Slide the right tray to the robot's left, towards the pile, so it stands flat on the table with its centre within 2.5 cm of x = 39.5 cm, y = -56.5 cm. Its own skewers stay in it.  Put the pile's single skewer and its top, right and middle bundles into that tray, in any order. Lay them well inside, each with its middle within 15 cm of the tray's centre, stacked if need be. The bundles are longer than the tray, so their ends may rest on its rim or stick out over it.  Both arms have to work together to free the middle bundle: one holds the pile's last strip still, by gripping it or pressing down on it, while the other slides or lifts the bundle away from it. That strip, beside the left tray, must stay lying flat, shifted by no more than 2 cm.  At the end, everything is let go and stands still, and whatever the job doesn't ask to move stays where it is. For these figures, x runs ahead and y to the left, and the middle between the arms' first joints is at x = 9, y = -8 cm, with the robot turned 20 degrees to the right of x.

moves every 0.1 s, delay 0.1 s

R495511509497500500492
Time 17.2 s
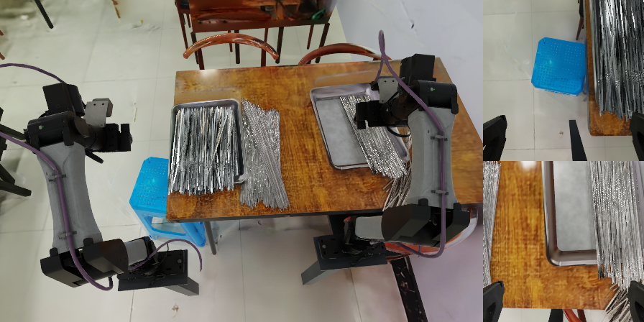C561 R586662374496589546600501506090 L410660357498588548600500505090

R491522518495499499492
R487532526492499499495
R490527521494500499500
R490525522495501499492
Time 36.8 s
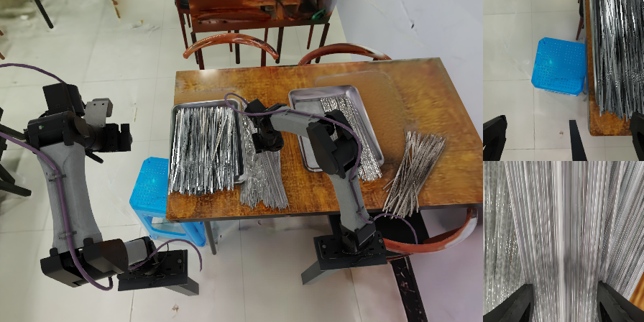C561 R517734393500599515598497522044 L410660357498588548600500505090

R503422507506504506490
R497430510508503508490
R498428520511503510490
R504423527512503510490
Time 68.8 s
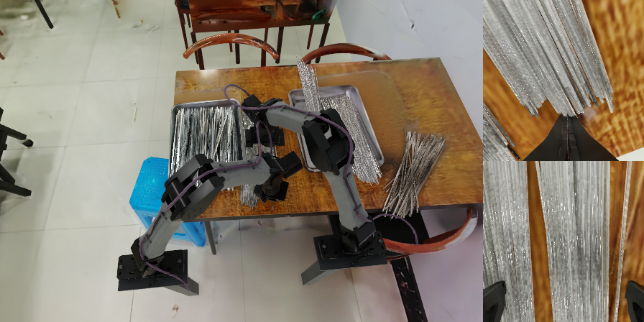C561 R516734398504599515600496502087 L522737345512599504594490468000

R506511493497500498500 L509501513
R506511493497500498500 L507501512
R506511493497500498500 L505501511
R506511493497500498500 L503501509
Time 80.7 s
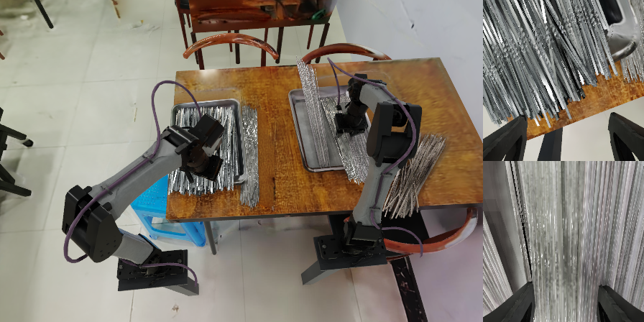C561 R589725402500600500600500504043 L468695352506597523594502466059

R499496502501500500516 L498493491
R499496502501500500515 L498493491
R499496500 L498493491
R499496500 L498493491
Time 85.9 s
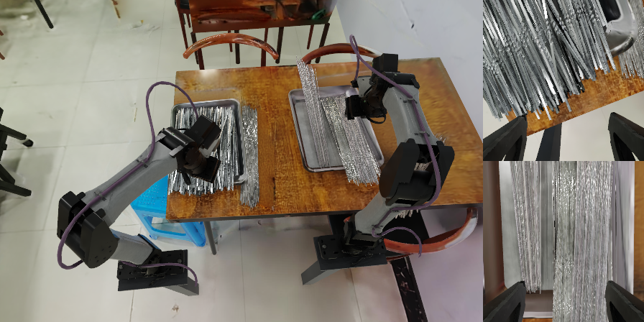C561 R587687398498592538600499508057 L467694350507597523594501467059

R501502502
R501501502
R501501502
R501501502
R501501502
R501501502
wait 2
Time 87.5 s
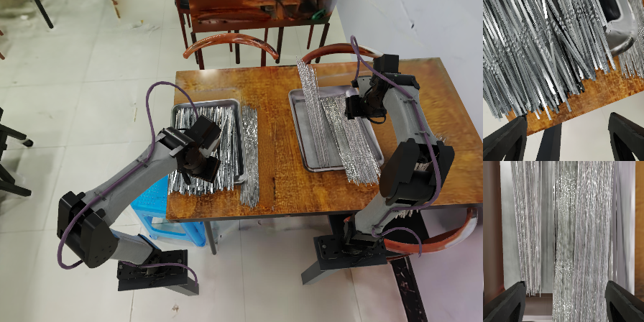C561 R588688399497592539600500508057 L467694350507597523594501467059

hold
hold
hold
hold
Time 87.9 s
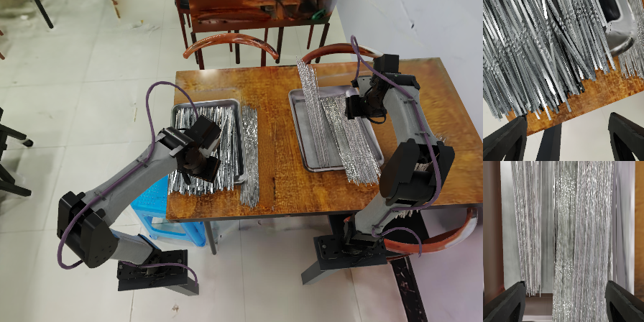C561 R588688399497592540600500508057 L467694350507597524594501467059

hold
hold
hold
hold
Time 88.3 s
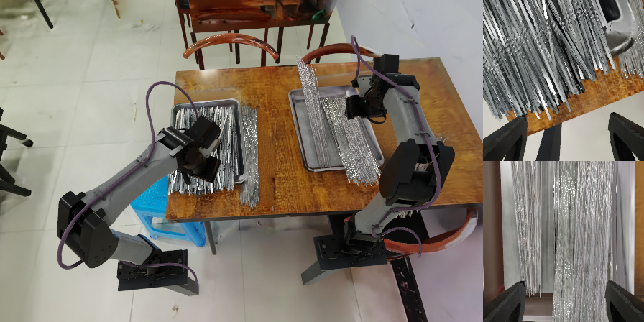C561 R588688399497592540600500508057 L467694350507597524594501467059

done
